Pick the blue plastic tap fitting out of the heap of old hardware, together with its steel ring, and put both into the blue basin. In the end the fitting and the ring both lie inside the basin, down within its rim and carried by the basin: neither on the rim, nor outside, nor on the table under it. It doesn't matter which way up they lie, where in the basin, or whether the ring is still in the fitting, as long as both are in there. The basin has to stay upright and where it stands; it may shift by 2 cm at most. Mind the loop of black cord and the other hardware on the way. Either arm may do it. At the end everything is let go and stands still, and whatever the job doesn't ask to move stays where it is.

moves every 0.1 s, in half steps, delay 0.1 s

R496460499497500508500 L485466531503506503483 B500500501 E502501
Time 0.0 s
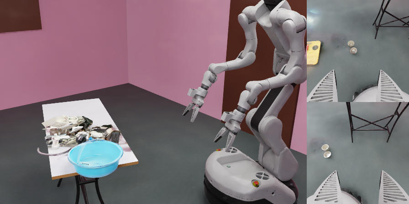C521 R564741803455588482464501593119e677635834 L604744699455588487466497594119e716635727 E500536

R494418498494500517500 L472428560505510508483
R500404500492500521500 L468414576505512508474
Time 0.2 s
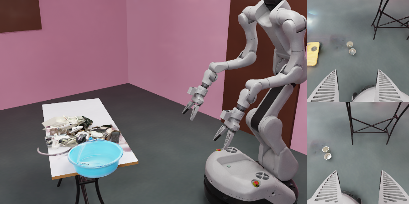C521 R562732802450584480464501593119e681634836 L601736704452587489470495595100e717635728 E500536

R502406501493502519500 L472416577505512508483
R500404500495502519500 L468414576507514509474
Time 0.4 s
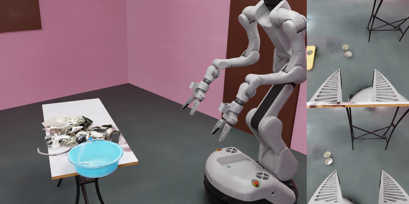C521 R562725802446581479464501593119e686633837 L598730710450586492473493596086e718635729 E500536

R497404501494502521500 L469416574507514509483
R498404499494500521500 L469416574507512509475
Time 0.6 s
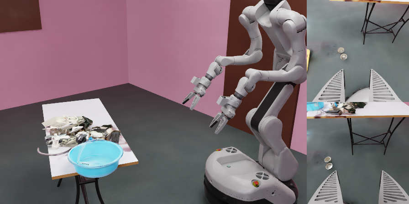C521 R561715802439576477465500594119e691631839 L595721718446584497478490597067e719634730 E500536

R498404499493500519500 L470414576507512509484
R498402499492500521500 L467414578507514509474
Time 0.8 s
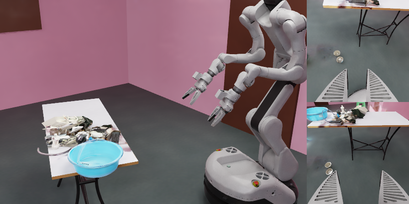C521 R560702801433570475465500594119e698629841 L591710727443582502484487598045e718635731 E500536

R496402499494500521500 L466412577507514509483
R502446501498500512500 L477446545504508506493
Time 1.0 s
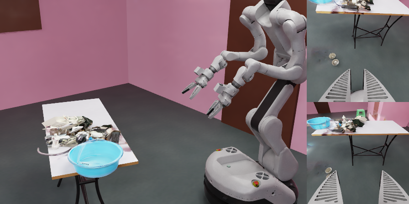C521 R559694801429565474465500594119e701627842 L588704733442581506488485598030e717635731 E500536

R504486499 L490480516
L499498504
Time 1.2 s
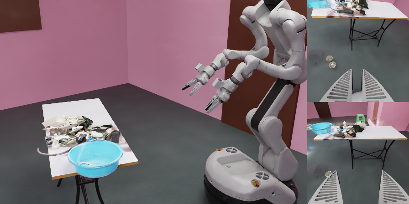C521 R559690801427563473465499594119e703626843 L587699736440580508490483598026e715635731 E500536

L499498504
L499498504
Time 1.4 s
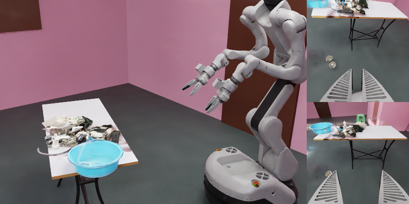C521 R560690801427563473465499594119e703626843 L587699736440580508490483598026e715635731 E500536

L498498506
L499498504
hold
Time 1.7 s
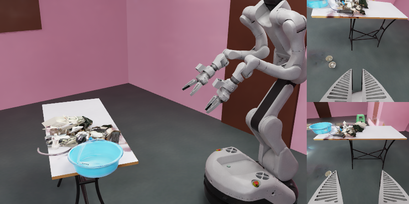C521 R560690801427562473465499594119e703626843 L586699736440580508490483598026e715635731 E500536

hold
B505500500
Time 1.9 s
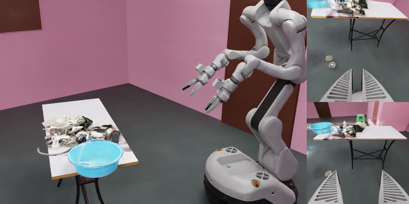C521 R559690801427562474465499594119e703626843 L586699737440580508490483598026e714635731 E500536

B510499501
B515499500
B519499500
B521499500
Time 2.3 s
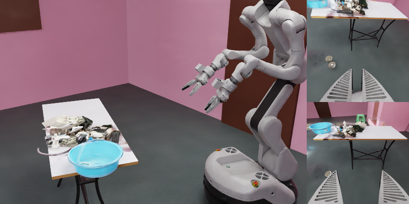C521 R558690800427562474465499594119e701626842 L584699736440580508490483598026e713635731 E500536

B522499500
B522498500
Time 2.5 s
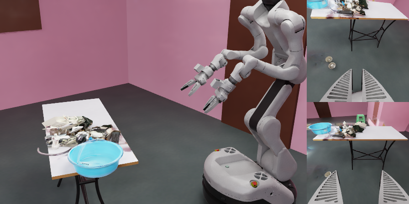C521 R556690800427562474465499594119e700626842 L583699735440580508490483598026e711635730 E500536

B522498501
B522498500
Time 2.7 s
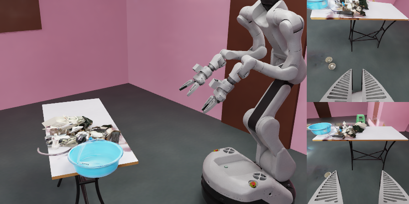C521 R554690799427562474465499594119e697626841 L580699735440580508490483598026e709635729 E500536

B522498500
B522498500
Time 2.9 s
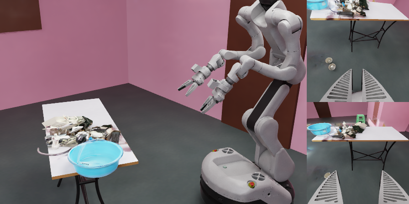C521 R551690798427562474465499594119e694626840 L577699734440580508490483598026e706635728 E500536

B522498500
B522498500
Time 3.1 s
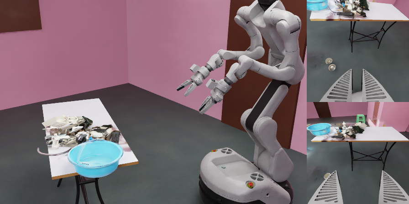C521 R549690797427562474465499594119e693626839 L575699733440580508490483598026e704635728 E500536

B522498500
B522497500
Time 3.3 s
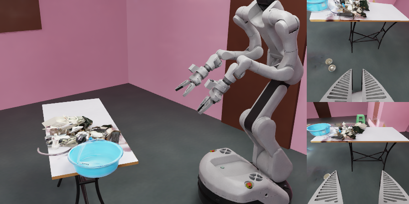C521 R546690797427562474465499594119e690626838 L573699732440580508490483598026e702635727 E500536

B523497500
B523497500
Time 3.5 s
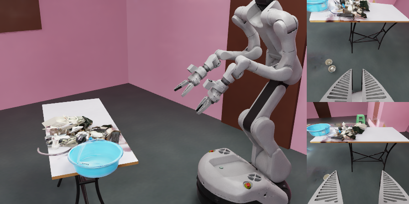C521 R544690796427562474465499594119e688626838 L571699731440580508490483598026e699635726 E500536

B523498500
B523498500
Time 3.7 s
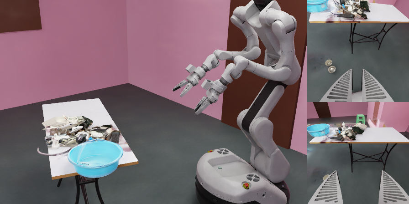C521 R542690795427562474465499594119e685626837 L568699731440580508490483598026e697635725 E500536

B522498500
B522498501
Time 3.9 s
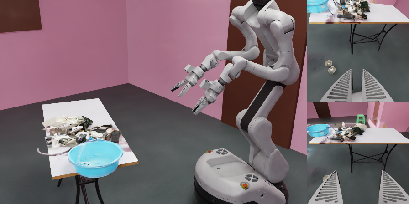C521 R538690794427562474465499594119e682626836 L565699730440580508490483598026e694635724 E500536

B522498500
B522498500
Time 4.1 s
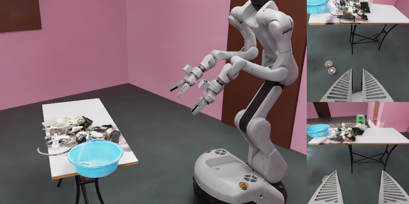C521 R536690793427562474465499594119e680626835 L563699729440580508490483598026e691635724 E500536

B522497500
B522497500
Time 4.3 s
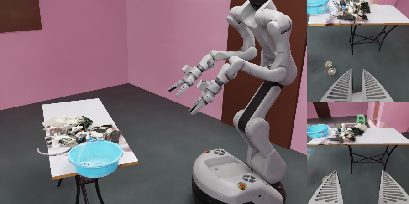C521 R534690793427562474465499594119e677626834 L560699728440580508490483598026e689635723 E500536

B523497500
B523498500
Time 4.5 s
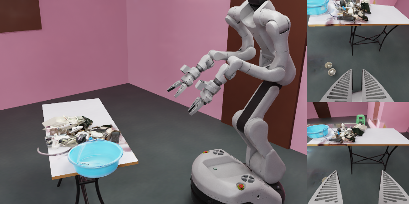C521 R531690792427562474465499594119e675626834 L558699727440580508490483598026e686635722 E500536

B523498500
B523498500
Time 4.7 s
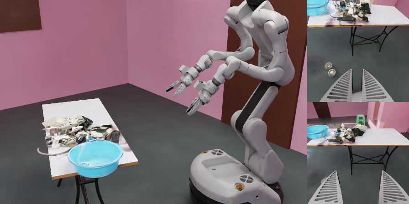C521 R529690791427562474465499594119e673626833 L556699727440580508490483598026e684635722 E500536

B522498500
B522498500
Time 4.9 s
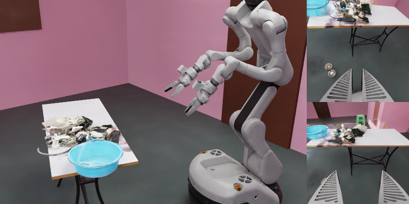C521 R527690790427562474465499594119e670626832 L553699726440580508490483598026e682635721 E500536

B522498500
B522498500
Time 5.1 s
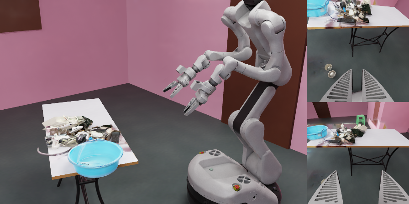C521 R524690789427562474465499594119e667626831 L550699725440580508490483598026e679635720 E500536

B522497500
B522497500
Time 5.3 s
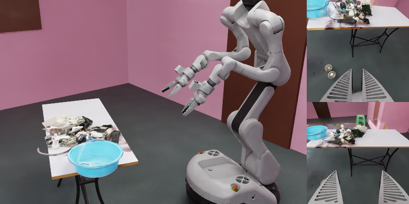C521 R522690789427562474465499594119e666626831 L549699724440580508490483598026e677635719 E500536

B522497500
B523498500
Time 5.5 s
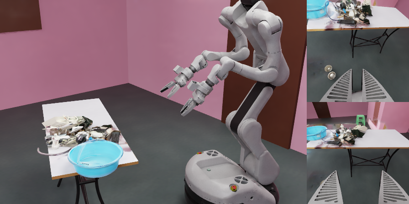C521 R520690788427562474465499594119e663626830 L546699724440580508490483598026e675635719 E500536

B523498500
B523498500
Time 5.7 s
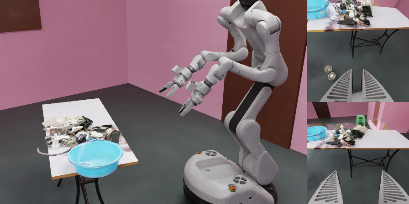C521 R516690787427562474465499594119e660626829 L543699723440580508490483598026e672635718 E500536

B523498500
B522498500
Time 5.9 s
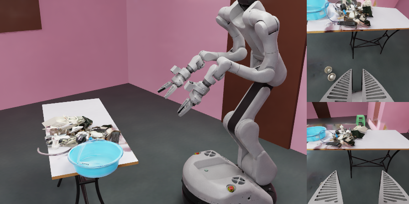C521 R515690787427562474465499594119e658626828 L541699722440580508490483598026e670635717 E500536

B522498500
B522497500
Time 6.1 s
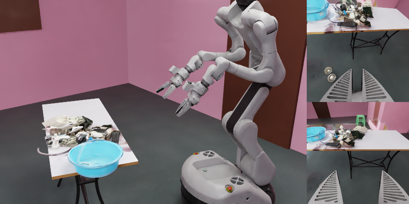C521 R512690786427562474465499594119e656626828 L539699721440580508490483598026e667635716 E500536

B522497500
B522497500
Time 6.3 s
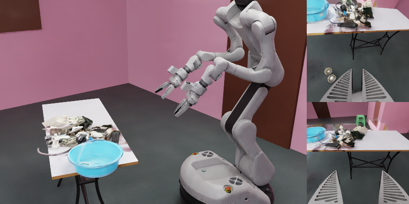C521 R510690785427562474465499594119e653626827 L536699721440580508490483598026e665635715 E500536

B522498500
B523498500
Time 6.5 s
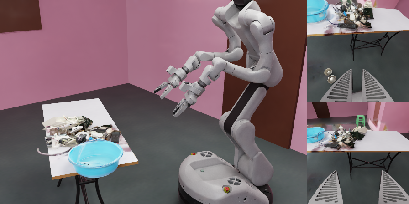C521 R507690784427562474465499594119e650626826 L533699720440580508490483598026e662635715 E500536

B523498500
B523498501
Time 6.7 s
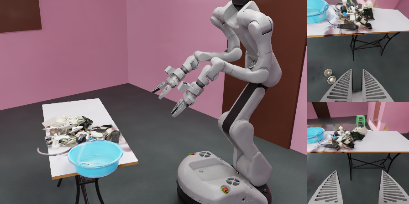C521 R504690783427562474465499594119e648626825 L531699719440580508490483598026e659635714 E500536

B523498500
B522498500
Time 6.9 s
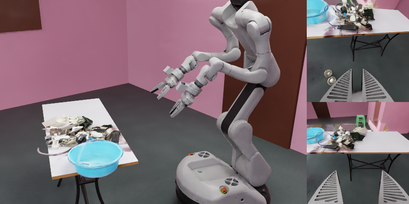C521 R502690783427562474465499594119e645626824 L528699718440580508490483598026e657635713 E500536

B522497500
B522497500
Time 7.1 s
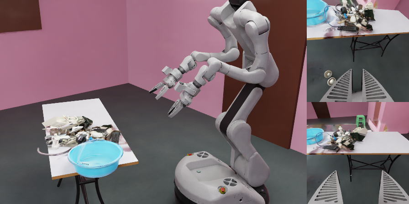C521 R500690782427562474465499594119e643626824 L526699718440580508490483598026e655635712 E500536

B522497500
B522498500
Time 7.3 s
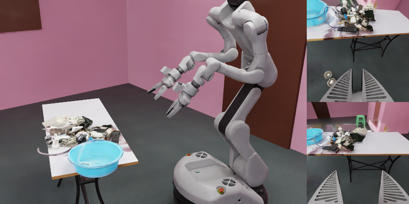C521 R497690781427562474465499594119e641626823 L524699717440580508490483598026e653635712 E500536

B522498500
B522498500
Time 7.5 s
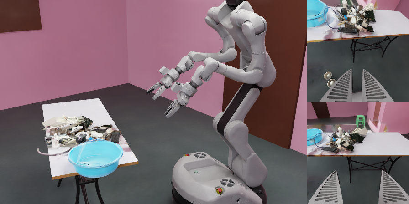C521 R495690781427562474465499594119e639626822 L522699716440580508490483598026e650635711 E500536

B523498500
B523498500
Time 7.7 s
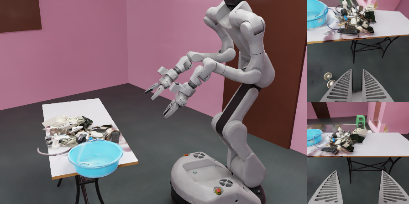C521 R492690780427562474465499594119e636626821 L519699715440580508490483598026e647635710 E500536

B523498500
B523498500
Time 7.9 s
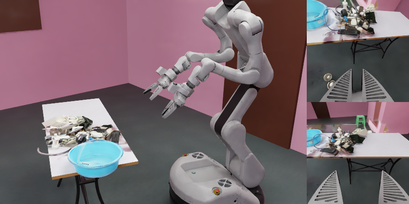C521 R490690779427562474465499594119e634626821 L517699715440580508490483598026e645635709 E500536

B522497500
B522497500
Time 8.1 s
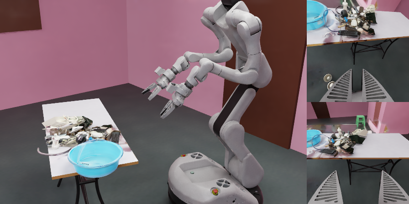C521 R487690778427562474465499594119e631626820 L514699713440580508490483598026e642635708 E500536

B522497500
B522498500
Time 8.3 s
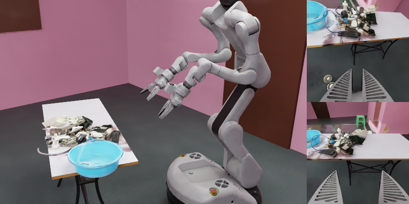C521 R485690777427562474465499594119e629626819 L512699713440580508490483598026e640635708 E500536

B522498500
B522498500
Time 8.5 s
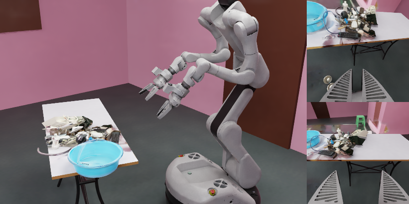C521 R482690777427562474465499594119e626626818 L509699712440580508490483598026e637635707 E500536

B522498500
B522498500
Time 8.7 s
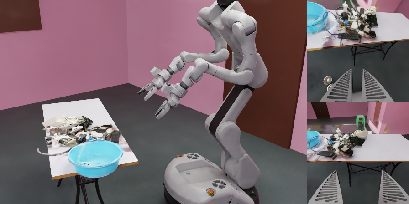C521 R480690776427562474465499594119e624626818 L507699711440580508490483598026e636635706 E500536

B523498500
B523497500
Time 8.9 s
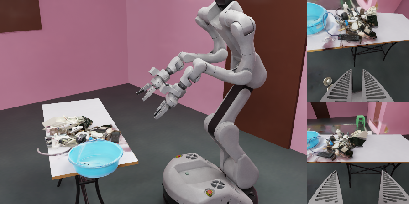C521 R477690775427562474465499594119e621626817 L504699710440580508490483598026e632635705 E500536

B523497500
B523497500
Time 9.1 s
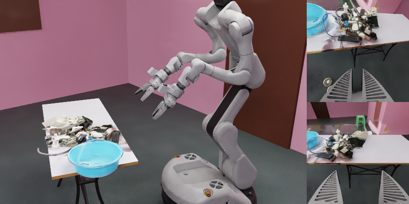C521 R475690774427562474465499594119e619626816 L502699710440580508490483598026e631635705 E500536

B522498500
B522498500
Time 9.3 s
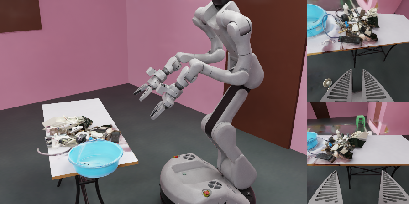C521 R473690774427562474465499594119e617626815 L500699709440580508490483598026e628635704 E500536

B522498500
B522498500
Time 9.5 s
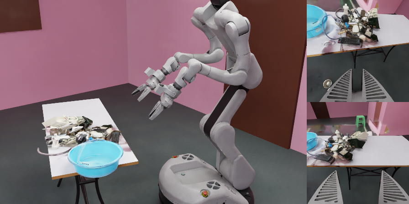C521 R470690773427562474465499594119e614626814 L497699708440580508490483598026e625635703 E500536

B522498500
B522498500
